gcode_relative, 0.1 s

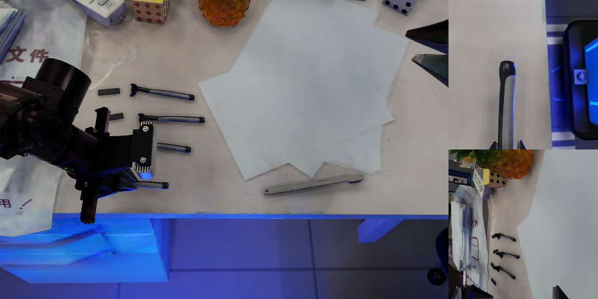R 411 -304 194, 48 74 -47, -2 -53 -85, 54. L 266 106 44, -1 -53 -85, -100 3 -1, 9. Camera -1 -1 697, 44 -5 -89, -1 -100 5

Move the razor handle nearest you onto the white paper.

T1 G91 G1 X0.0 Y0.0 Z0.0 A0.0 B0.0 C0.0 S54.0
T2 G91 G1 X8.1 Y-20.8 Z1.7 A-0.1 B0.0 C2.4 S0.0
